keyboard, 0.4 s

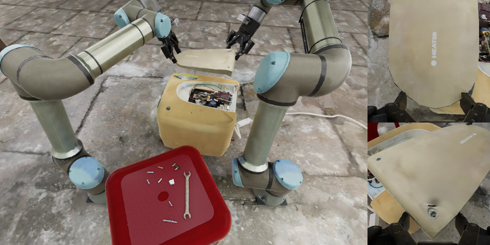R 233 492 806, -48 82 -30, -52 1 86, 71. L -35 504 804, 45 88 -11, -23 -1 -97, 81. Camera 888, -1 79 61, 100 1 0

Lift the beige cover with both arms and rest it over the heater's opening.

R> a1 s5 x1 L> a1 s6 x1
